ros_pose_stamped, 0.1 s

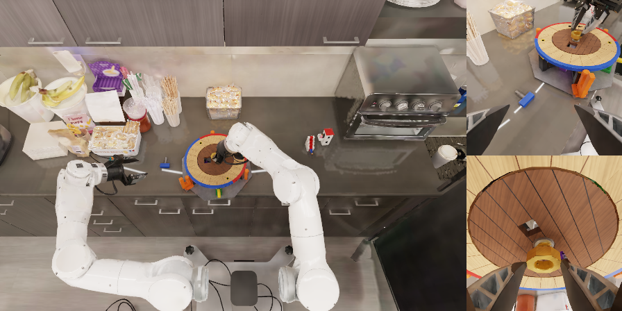R 560 116 115, 19 48 -86, -93 37 0, 36. L 467 423 174, 49 -62 -61, -79 -62 0, 77. Camera -111 26 1234, 51 1 -86, 1 -100 -1
right_pose: {position: {x: 0.5596, y: 0.1161, z: 0.1148}, orientation: {x: -0.540, y: 0.799, z: 0.150, w: 0.219}}
right_gripper: {position: 0.0359}
left_pose: {position: {x: 0.4672, y: 0.4231, z: 0.1735}, orientation: {x: 0.808, y: -0.392, z: 0.396, w: 0.190}}
left_gripper: {position: 0.0771}

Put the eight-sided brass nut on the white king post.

right_pose: {position: {x: 0.5605, y: 0.1161, z: 0.1122}, orientation: {x: -0.539, y: 0.800, z: 0.150, w: 0.216}}
right_gripper: {position: 0.0000}
left_pose: {position: {x: 0.4672, y: 0.4231, z: 0.1733}, orientation: {x: 0.808, y: -0.392, z: 0.396, w: 0.190}}
left_gripper: {position: 0.0773}
